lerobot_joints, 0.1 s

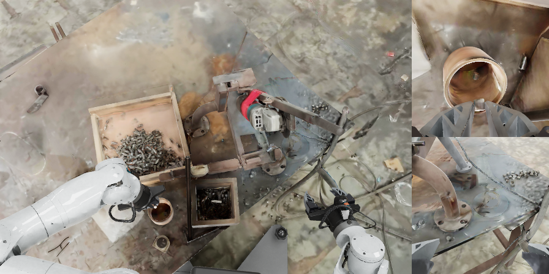R joints -119 -80 125 -135 -1 49 49, 350 -297 166, 77 25 -59, 28 -96 -4, 79. L joints -25 -10 48 -125 -169 21 55, 267 210 116, -2 -30 -95, 44 -86 26, 9. Camera 64 46 1267, 37 2 -93, 11 -99 2
{"right_j1.pos": -119.0, "right_j2.pos": -79.5, "right_j3.pos": 124.6, "right_j4.pos": -134.6, "right_j5.pos": -0.7, "right_j6.pos": 49.3, "right_j7.pos": 49.4, "right_grip.pos": 100, "left_j1.pos": -25.0, "left_j2.pos": -9.8, "left_j3.pos": 48.3, "left_j4.pos": -125.0, "left_j5.pos": -169.2, "left_j6.pos": 21.1, "left_j7.pos": 54.8, "left_grip.pos": 12}

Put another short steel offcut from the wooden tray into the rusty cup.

{"right_j1.pos": -119.0, "right_j2.pos": -79.5, "right_j3.pos": 124.6, "right_j4.pos": -134.6, "right_j5.pos": -0.7, "right_j6.pos": 49.3, "right_j7.pos": 49.4, "right_grip.pos": 100, "left_j1.pos": -22.9, "left_j2.pos": -11.7, "left_j3.pos": 48.7, "left_j4.pos": -124.1, "left_j5.pos": -168.0, "left_j6.pos": 19.8, "left_j7.pos": 52.3, "left_grip.pos": 3}
